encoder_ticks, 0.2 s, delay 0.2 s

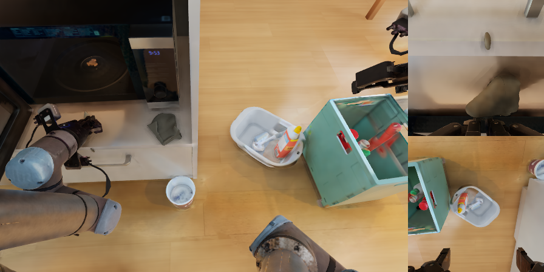R joints 44 -126 112 -95 -71 -40, 373 -371 326, 46 -1 -89, 3 100 0, 88. L joints 71 -75 150 -219 -75 -10, 517 339 45, 82 0 -57, 0 100 0, 9. Camera 77 3 649, 51 -5 -86, -5 -100 3
2549,613,3317,966,1239,1588,88,2858,1198,3757,-444,1199,1931,9

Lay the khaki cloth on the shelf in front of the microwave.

2549,613,3317,966,1239,1588,88,2854,1195,3760,-442,1202,1928,38
